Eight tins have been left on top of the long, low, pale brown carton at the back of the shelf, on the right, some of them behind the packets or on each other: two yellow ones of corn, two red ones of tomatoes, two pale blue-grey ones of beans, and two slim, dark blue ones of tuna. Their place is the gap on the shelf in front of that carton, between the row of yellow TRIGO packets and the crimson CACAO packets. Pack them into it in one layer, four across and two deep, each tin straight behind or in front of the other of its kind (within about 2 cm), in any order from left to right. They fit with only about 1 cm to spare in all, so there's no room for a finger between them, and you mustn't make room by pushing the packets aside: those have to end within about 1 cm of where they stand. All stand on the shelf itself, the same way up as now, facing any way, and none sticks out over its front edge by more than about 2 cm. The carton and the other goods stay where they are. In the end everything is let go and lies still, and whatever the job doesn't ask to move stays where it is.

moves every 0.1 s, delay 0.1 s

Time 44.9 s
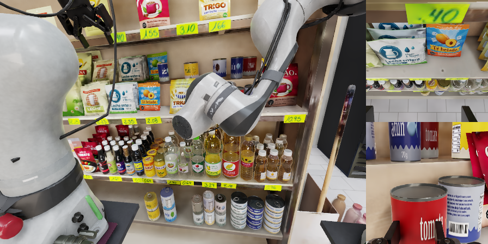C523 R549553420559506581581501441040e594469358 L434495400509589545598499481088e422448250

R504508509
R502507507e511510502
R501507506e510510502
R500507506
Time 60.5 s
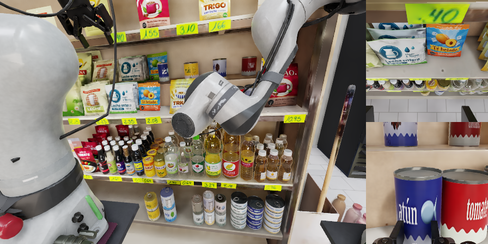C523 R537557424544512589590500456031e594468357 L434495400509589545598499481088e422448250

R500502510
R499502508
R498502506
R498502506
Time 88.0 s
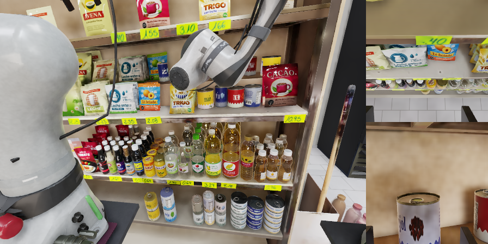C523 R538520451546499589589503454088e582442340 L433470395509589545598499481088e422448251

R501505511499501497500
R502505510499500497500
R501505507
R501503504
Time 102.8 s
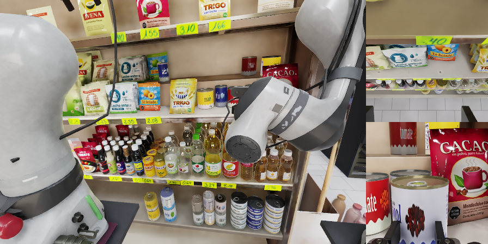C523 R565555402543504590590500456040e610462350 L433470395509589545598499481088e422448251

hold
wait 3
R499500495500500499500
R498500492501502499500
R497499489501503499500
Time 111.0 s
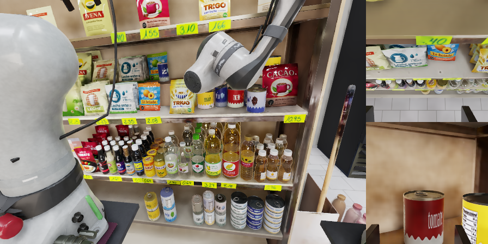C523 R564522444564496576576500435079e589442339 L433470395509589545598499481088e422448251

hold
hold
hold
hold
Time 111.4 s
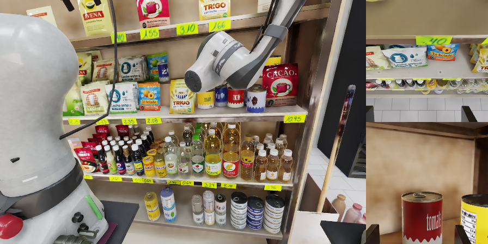C523 R565522444565496576576500435079e590442340 L433470395509589545598499481088e422448251

hold
R502501506499505501500
R506502513498510502500
R512503521497513502500
R517506526496515503500
R524508529496512502500
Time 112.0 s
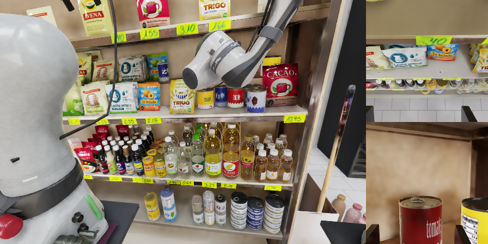C523 R567520447570497572572501430079e590444342 L433470395509589545598499481088e422448251

R531509531496508502500
R526508524497505501500
R523506524498502501500
R521504525
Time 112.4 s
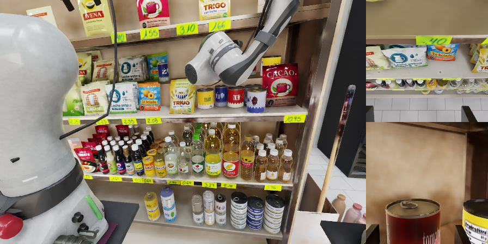C523 R576521454576499565565501424079e592449345 L433470395509589545598499481088e422448251

R518502524
R517502523
R510503517498498499500
R504503512498498499500
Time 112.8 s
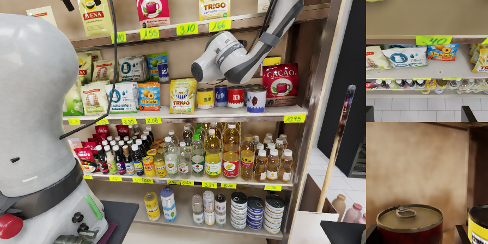C523 R582522459577500564564501423079e595450346 L433470395509589545598499481088e422448251

R500503508498498499500
R497503506499497499500
R497502506499497499500
R498501505
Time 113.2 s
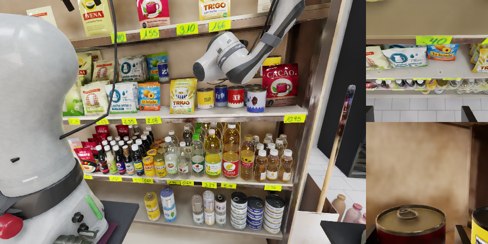C523 R583522461577500564564501423079e595450346 L433470395509589545598499481088e422448251

R498500503499499500460
R498499502500499500460
R498498501500500500460
R499498500500500500460
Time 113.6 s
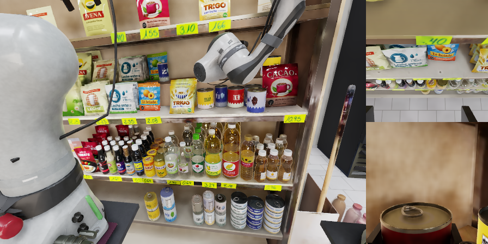C523 R582523462576501565565500424067e595450346 L433470395509589545598499481088e422448251

R499498499500500500460
R500498499500500500460
R500498499
R500498499
R500498499
R500498499
R500490499502500497490
R501481498504500495490
R493481491504500496490
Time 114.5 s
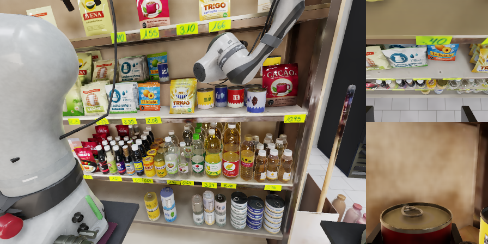C523 R582523462575500566566500425067e595450346 L433470395509589545598499481088e422448251

R485481484503500497490
R475484474502500498490
R469487464
R473489463
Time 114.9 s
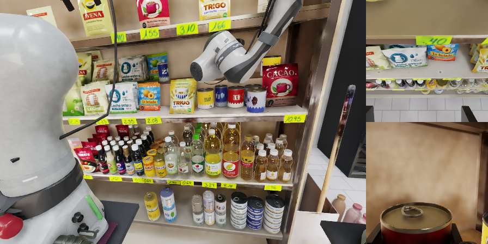C523 R577520461574499567567499426067e592448345 L433470395509589545598499481088e422448251

R474490459501504500490
R476490457501505500490
R478491457502506501490
R478491455502507501490
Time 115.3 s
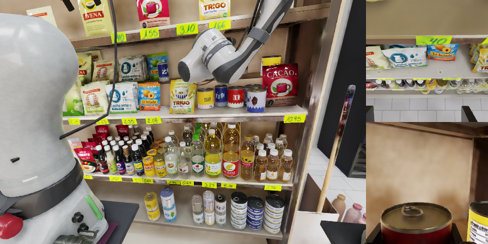C523 R567520451575500566566498425067e588447345 L433470395509589545598499481088e422448251

R478492453503508501490
R480492454503508500490
R481494453503510500490
R483496451503512500490
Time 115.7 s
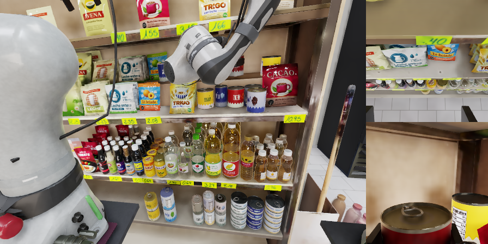C523 R558519440578501562562498422067e583446344 L433470395509589545598499481088e422448251

R485498453503512501490
R485503454502513501490
R485506454502513501490
R485509454502513501490
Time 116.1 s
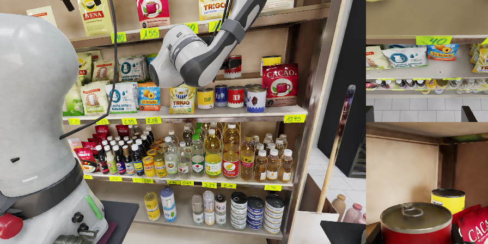C523 R552518427583500556556498417067e576447345 L433470395509589545598499481088e422448251

R484517456502510501490
R485523458501507501490
R489523465501505501490
R494530474502500501490
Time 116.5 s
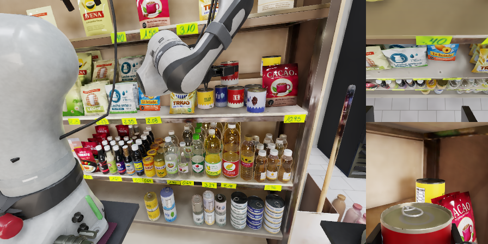C523 R546524415586500551551498414067e571451347 L433470395509589545598499481088e422448251

R499535481502495500490
R503535485502493499490
R509535490503491499490
R512531496503491499490
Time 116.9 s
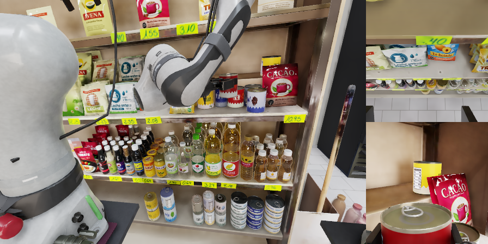C523 R544534410584502555555498416067e569456350 L433470395509589545598499481088e422448251

R513527499503492500490e516515512
R513521500503493500490e518515512
R511515500503494501490
R511512500503496501490
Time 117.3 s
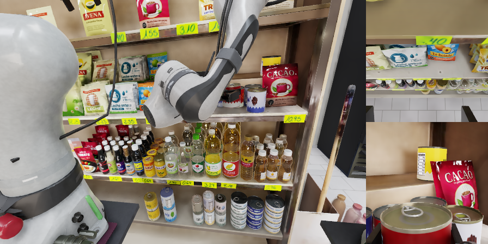C523 R547543410579501561561497421067e571459353 L433470395509589545598499481088e422448251

R509509500503498501490
R507507500503498501490
R506506500503498501490e515514509
R506506500503498501490e516516510
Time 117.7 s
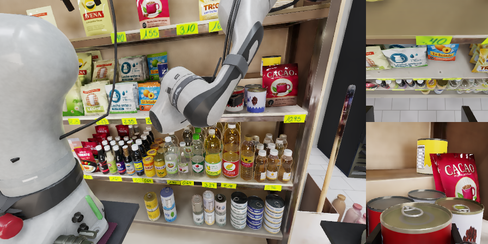C523 R549547410578501562562497422067e573462354 L433470395509589545598499481088e422448251

R508506499503499501490
R508505498503500501490
R506500497503500501490
R503498497503500501490e513512507
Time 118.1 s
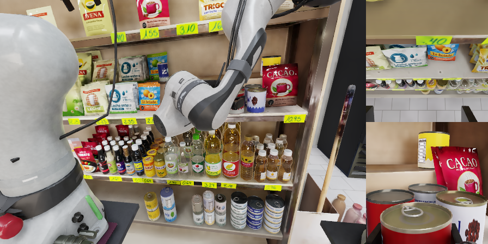C523 R551550411577501563563497423067e575464356 L433470395509589545598499481088e422448251

R502498496503500501490e512511506
R502497496503500501490
R502497495
R502498495
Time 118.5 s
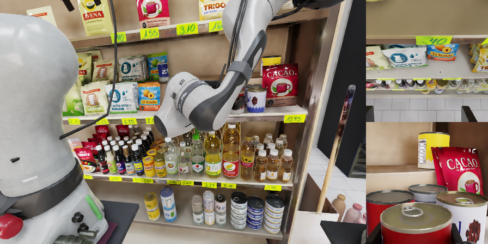C523 R551550411577500564564497423067e576465356 L433470395509589545598499481088e422448251

R503497496
R502498497
R501497499
R500497500
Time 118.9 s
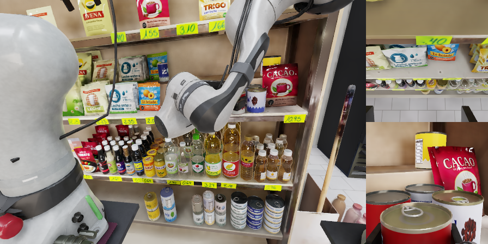C523 R552550410577500563563499423067e578467358 L433470395509589545598499481088e422448251

R499497500
R499498500
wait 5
R499500501
R500501501
R500501501500500500518
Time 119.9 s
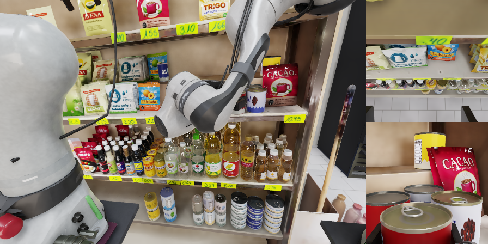C523 R552550410577500563563500423067e578467358 L433470395509589545598499481088e422448251

R500501501500500500518e501504502
R500501501500500500518e501504502
R499502501500500500513
R499505500
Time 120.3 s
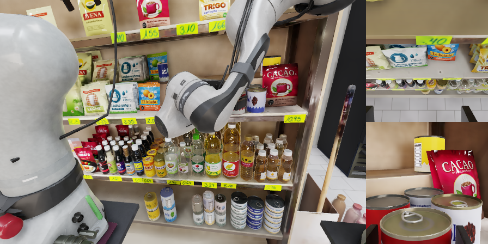C523 R552548410578499563563500422083e578467358 L433470395509589545598499481088e422448251

R499506500
R499506500
R499506500
R499505500
R499505500
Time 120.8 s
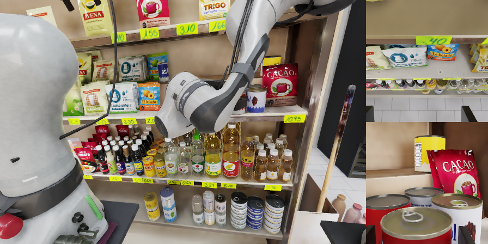C523 R552549410577499563563500423085e578468358 L433470395509589545598499481088e422448251

R500503500
hold
R489503492
R479505483499500501500
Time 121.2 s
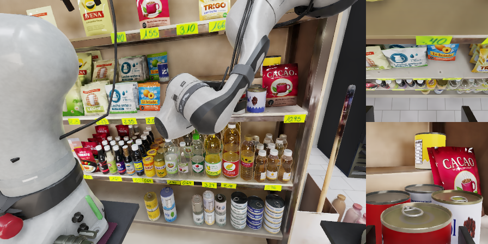C523 R551550409577500564564500423085e578469358 L433470395509589545598499481088e422448251

R479505483
R478509480499501501500e489525508
R482512480499503502500e491529510
R486515481499504503500
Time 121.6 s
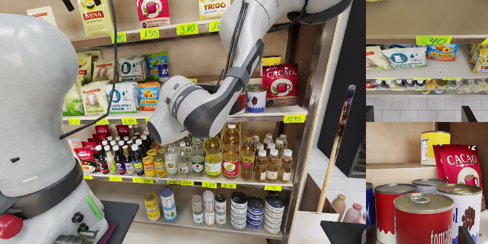C523 R545551406575501566566499425085e575472359 L433470395509589545598499481088e422448251

R490515485499504503500
R495510491500503502500
R498504495e500515504
R503500501501502500460e506512504
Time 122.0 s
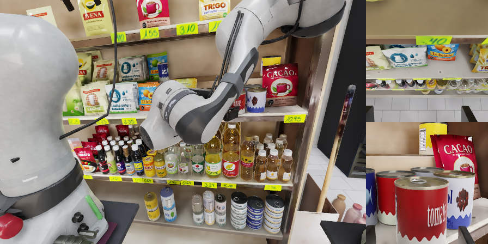C523 R542556402576504565565499424085e574478361 L433470395509589545598499481088e422448251

R505498505501502500460
R507499506500502500460
R509499507499502500467
R509498507499502500477e517512504
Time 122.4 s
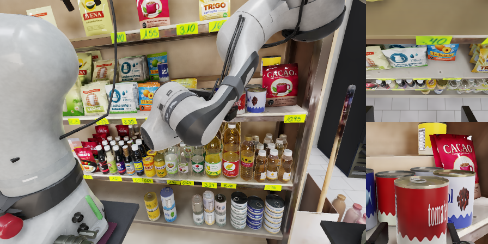C523 R542556403576503564564501424058e575480362 L433470395509589545598499481088e422448251

R508498507499501500486e518514505
R509499506
R511501504
R509500501
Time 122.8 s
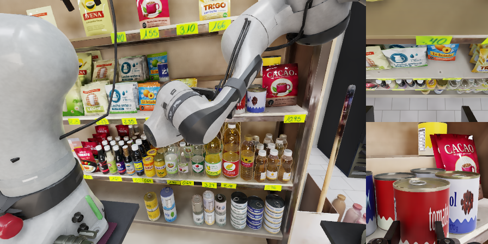C523 R544556405577504564564501423040e579482363 L433470395509589545598499481088e422448251

R506498500e512510502
R503496499e509509502
R502497498
R503498498
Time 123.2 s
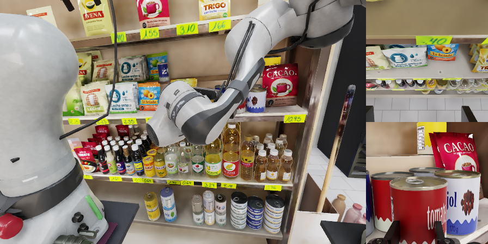C523 R546556406577504564564501423040e581484363 L433470395509589545598499481088e422448251

R502497498
R502497498
R502498499
R501498499
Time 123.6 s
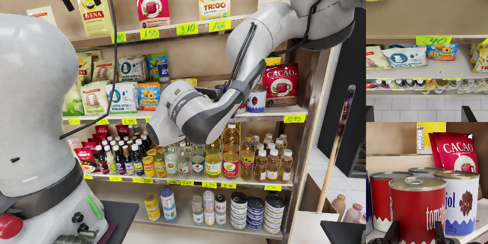C523 R546556406577504564564500423040e582485363 L433470395509589545598499481088e422448251

R501499500
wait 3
R497500498501500499500
R495500496
R491500495501499498500
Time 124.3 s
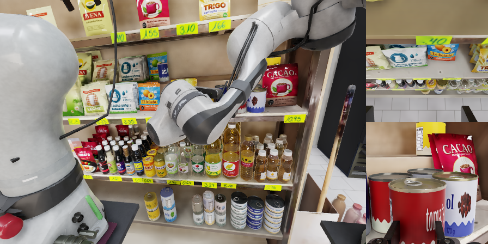C523 R546555405577504564564500423040e583485364 L433470395509589545598499481088e422448251

R487499494502498498500e492515503
R477496494502496498500e488516502
R470495494501496499500
R462492497499496501537
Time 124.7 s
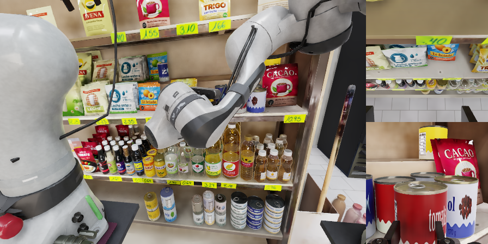C523 R543554404576501565565500424040e581487364 L433470395509589545598499481088e422448251

R455486501498495502537
R452482506498496502535
R451480511497496503526e476494497
R451481515496496503517e477492496
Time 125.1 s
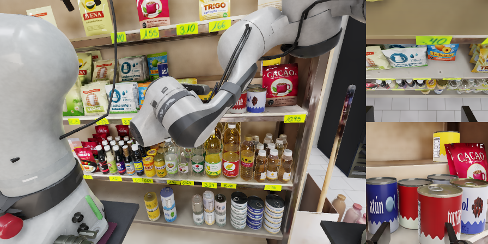C523 R532550403572504569569500428064e577488364 L433470395509589545598499481088e422448251

R451482518495496504508
R463489515496497504500
R463489516497496503500
R460487518497495503500
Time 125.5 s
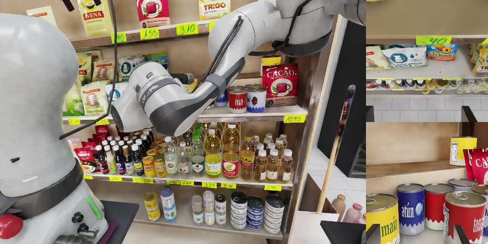C523 R521544406570510571571500430077e573487363 L433470395509589545598499481088e422448251

R455484521497494502500
R462485518498495502500
R460483519499494501500
R458481521500492500500
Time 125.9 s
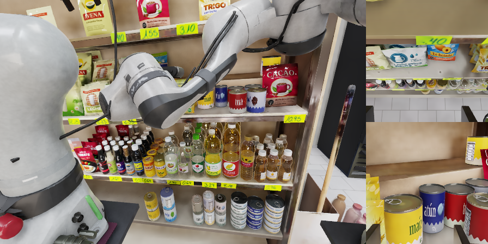C523 R512541410566514573574500433077e569485362 L433470395509589545598499481088e422448251

R453480525500491500500
R462483520501493500500
R461482522502492499500
R459481524502491498500
